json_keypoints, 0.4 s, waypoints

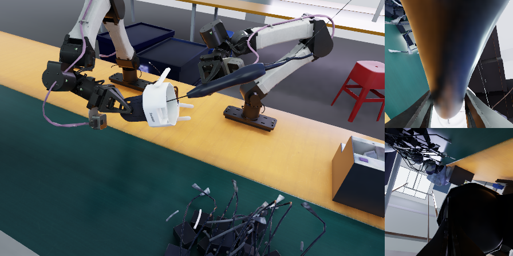R 386 9 182, -13 95 -29, -90 -23 -38, 3. L 239 182 239, 96 15 -24, 28 -32 90, 35. Camera 881 421 580, -75 -32 -58, -44 90 7
{"right": {"points": [401.2, -105.5, 216.2, 396.2, 11.2, 186.3, 375.6, 5.9, 177.7]}, "left": {"points": [123.7, 163.9, 268.3, 246.3, 173.3, 263.6, 230.9, 191.1, 214.2]}}

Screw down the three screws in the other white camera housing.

{"right": {"points": [400.8, -103.9, 217.0, 393.7, 12.4, 186.9, 375.8, 7.7, 179.3]}, "left": {"points": [126.6, 153.4, 267.9, 244.3, 168.4, 247.4, 238.7, 174.8, 229.3]}}
